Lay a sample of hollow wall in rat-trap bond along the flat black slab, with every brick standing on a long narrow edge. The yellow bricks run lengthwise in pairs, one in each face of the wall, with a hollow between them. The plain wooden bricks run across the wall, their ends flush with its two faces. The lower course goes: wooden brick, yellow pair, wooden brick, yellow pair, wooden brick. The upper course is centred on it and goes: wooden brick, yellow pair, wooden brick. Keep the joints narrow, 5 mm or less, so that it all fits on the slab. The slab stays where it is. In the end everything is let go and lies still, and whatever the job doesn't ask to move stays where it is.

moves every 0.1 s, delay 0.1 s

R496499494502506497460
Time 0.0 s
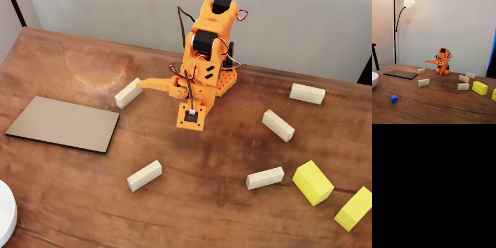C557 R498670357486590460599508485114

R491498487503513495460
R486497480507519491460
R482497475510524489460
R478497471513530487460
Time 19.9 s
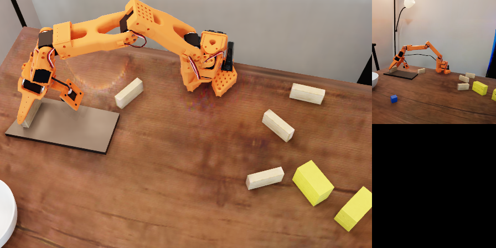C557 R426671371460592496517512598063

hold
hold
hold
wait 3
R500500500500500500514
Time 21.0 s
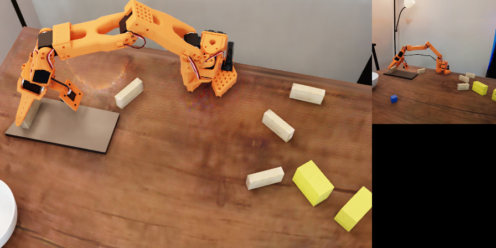C557 R426671371460591496517512598070

hold
R503495501
R506490503500501499500
R508483499
R508476494499499500500
R509474485498498499500
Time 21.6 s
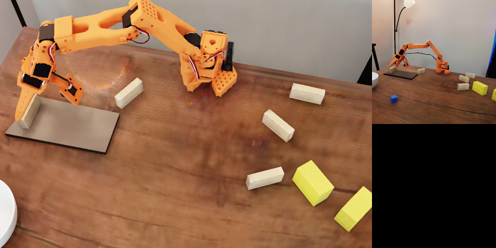C557 R427666372459591495517513598070

R510474477498497499500
R514477460496494499500
R519481448495492497500
R527486441496490496500
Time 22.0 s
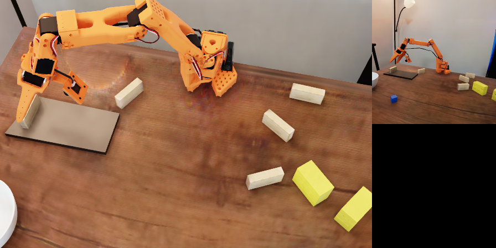C557 R432658362463592491513515598070

R531488441495490497500
R539495444497490494500
R543498448497490494500
R547497452498490495500
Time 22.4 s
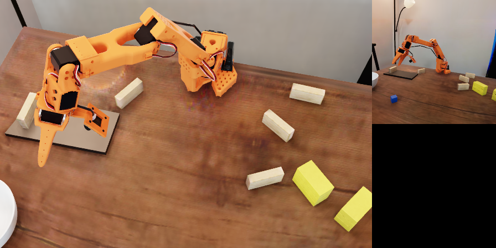C557 R446655339471594481501520598070

R551498457498490494500
R556500462500490493500
R559499467500490494500
R562499473501490494500
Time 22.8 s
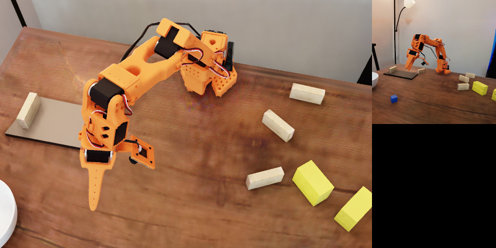C557 R467654322481595475490524597070

R563499478502490494500
R565499485503490494500
R567499490502489495500
R567499497503490496500
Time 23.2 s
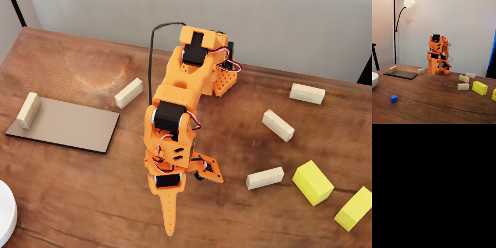C557 R493654314493597475478523595070

R567499503504490496500
R566499511504489496500
R564499516504490497500
R562502523506490498500
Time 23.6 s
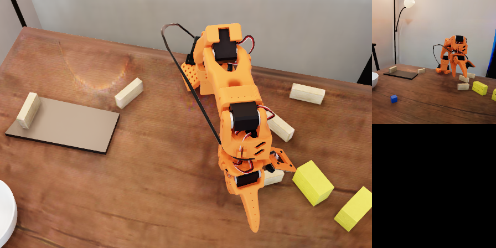C557 R520654316502598479466520592070

R560504528506489499500
R553511532509490501500
R545516534511491504500
R532517528509494505500
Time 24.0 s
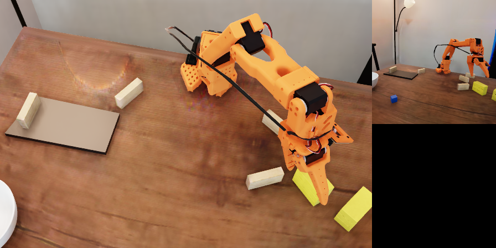C557 R543657327504599489454512588070

R522516522507495505500
R511508512504497503500
R504503506
R501500503
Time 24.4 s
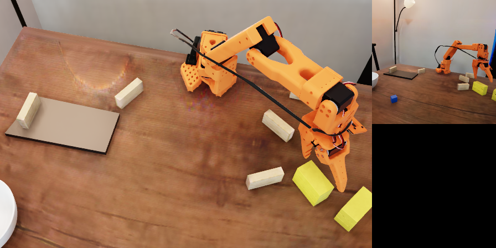C557 R550662334500600497449503586070

R501500503
R501501503
R502501504
R501500503
R501500502
hold
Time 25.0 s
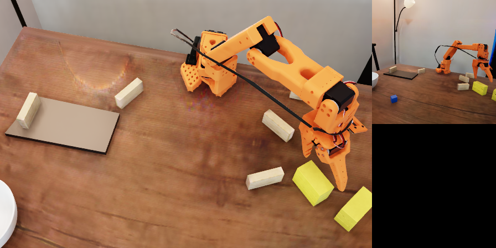C557 R550662334500600497449502586070

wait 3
R501507500501500501491
R502514499501500501491
R502516499500500500495
R501514498
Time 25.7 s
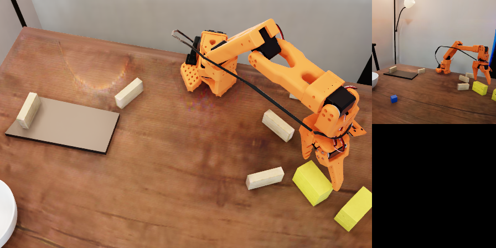C557 R551665334498600499449500586062

R500508499
R500503500
hold
hold
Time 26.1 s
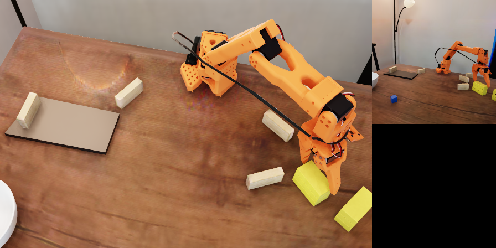C557 R551668335498600499449500586061

hold
R501499498
hold
hold
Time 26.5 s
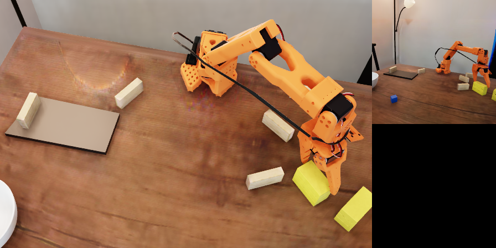C557 R551668334498600499449500586061

R500500500500500500460
R500500500500500500460
R499500500500500500460
R500500500500500500460
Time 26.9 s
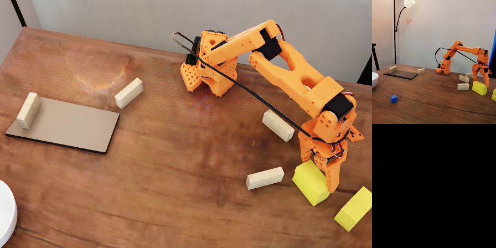C557 R551668334498600498449501586055

R500500500500500500460
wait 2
R499491501
R499483502
R493483495497507497490
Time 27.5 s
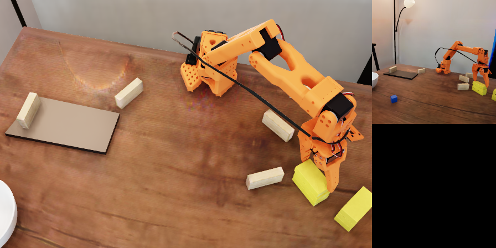C557 R551667335497600500449499586055

R488486486492514494490
R484492486492516494490
R481496486493517494490
R477497486491521493490
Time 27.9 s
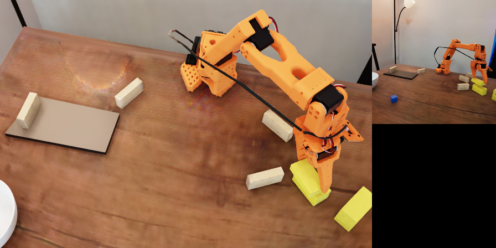C557 R547663332503600492463509592055

R472498483489526491490
R467497483487529490490
R465497485487531490490
R464498488487531489490
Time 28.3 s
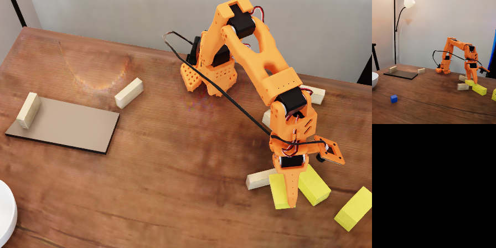C557 R536663325510596474502526596055

R463498489486530489490
R461498491485530490490
R461498493485529490490
R461498496485529489490
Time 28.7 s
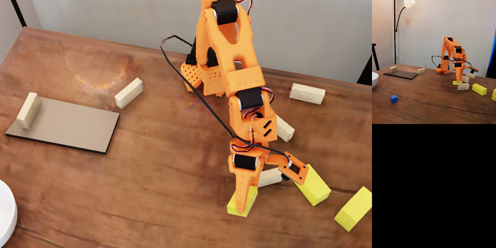C557 R522663320509587451547540579055

R461498498484529489490
R460499501483529490490
R460499503483528490490
R460500506483528490490
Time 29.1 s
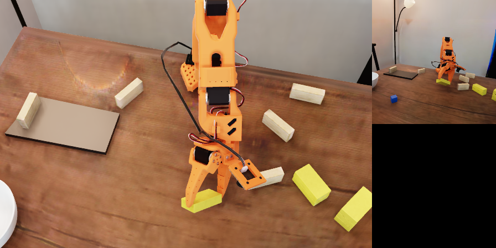C557 R506663319498572431580543542055

R460501508482528490490
R461501511481527491490
R461501513480526491490
R462504517481526491490
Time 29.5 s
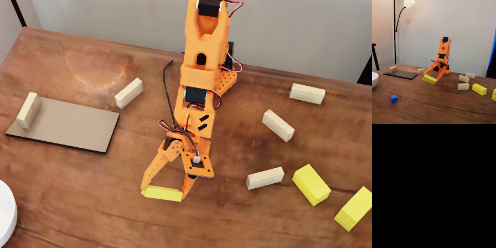C557 R491662320478550416594534495055

R462503519480525492490
R467503519481522493490
R470502518482519494490
R476504515485515496490
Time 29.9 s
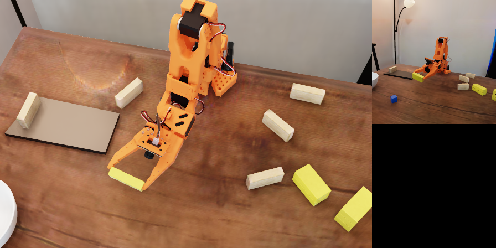C557 R476662327455528415589514457055

R479505513488512498490
R481510507491509499490
R482515503492507499490
R489510501496504499490
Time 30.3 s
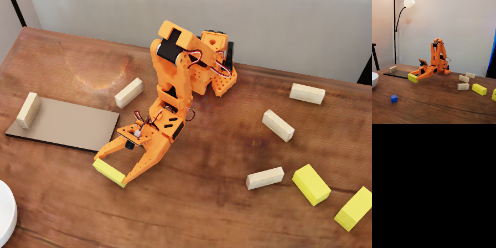C557 R469666330444518419582502443055

R495502502
R497499501
R497499501
R497499502
R496499502
R497499501
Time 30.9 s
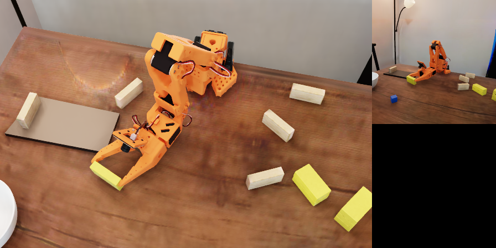C557 R467668330442517420581500441055

hold
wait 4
R499503499
R498505497
R498505498
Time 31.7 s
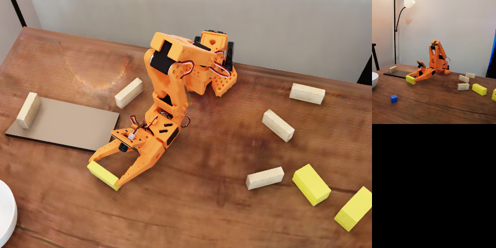C557 R466668330441515421580500441055

R499505499
R499506499
R500505500
R501502501
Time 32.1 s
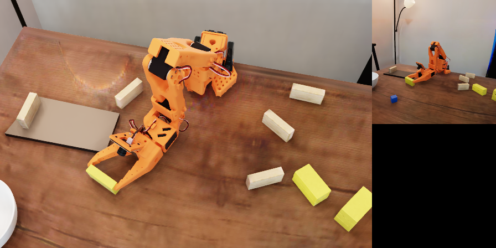C557 R466669329441516421580500441055

hold
hold
R500501501500500500514
R501501500500500500507
